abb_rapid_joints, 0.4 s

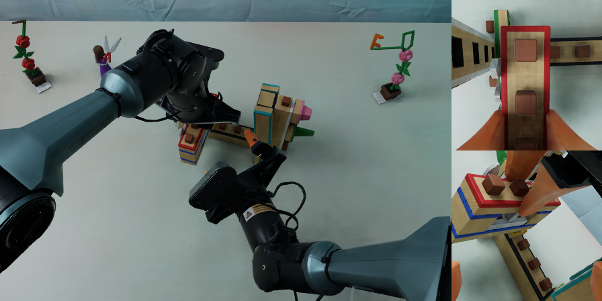R joints 65 102 -33 62 -53 -65, 295 -32 118, 90 25 -37, 44 -67 61, 97. L joints -39 116 -96 2 61 -19, 375 27 119, 23 -9 -97, -33 -94 1, 31. Camera -11 -3 706, 48 -3 -88, -2 -100 2
T_ROB_R: MoveAbsJ [64.6,101.6,-33.4,62.2,-52.6,-64.5], vmax, fine, tool0;
T_ROB_R: g_MoveTo 97.1;
T_ROB_L: MoveAbsJ [-38.6,116.4,-95.9,1.9,60.5,-18.9], vmax, fine, tool0;
T_ROB_L: g_MoveTo 31.0;

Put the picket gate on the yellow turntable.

T_ROB_R: g_MoveTo 97.5;
T_ROB_L: MoveAbsJ [-38.6,117.7,-94.2,1.9,60.8,-18.8], vmax, fine, tool0;
T_ROB_L: g_MoveTo 0.0;
